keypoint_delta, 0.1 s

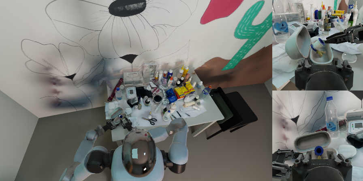R -115 1341 516, -54 29 79, 84 19 50, 43. L -161 1386 507, 69 37 62, 67 0 -74, 61. Camera 1410, 1 85 53, 100 -1 0

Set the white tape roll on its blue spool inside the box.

R497502502497499498505501503 L500500500490500511510500489
